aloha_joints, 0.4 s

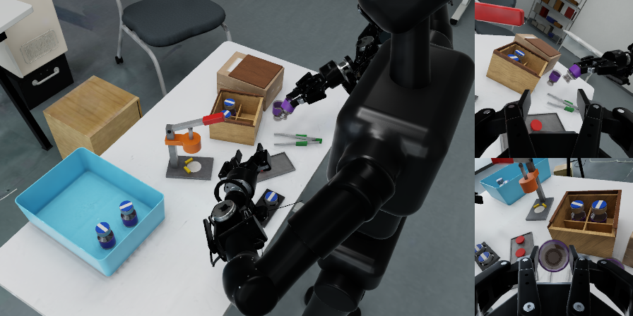R joints 75 -70 -47 104 92 32 -18, 323 -244 150, 58 65 -49, 62 -74 -25, 42. L joints -30 37 -24 -94 -79 -3 25, 323 24 174, 33 -93 -16, -79 -37 49, 61. Camera -55 756 1068, 33 -58 -75, -86 -50 1
[-0.525, 0.653, -0.424, -1.643, -1.373, -0.058, 0.444, 0.69, 1.316, -1.222, -0.813, 1.811, 1.610, 0.567, -0.309, 0.48]

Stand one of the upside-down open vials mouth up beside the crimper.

[-0.403, 0.564, -0.476, -1.535, -1.794, 0.074, 0.601, 0.70, 0.874, -0.892, -0.468, 1.657, 1.801, 1.024, -0.523, 0.42]
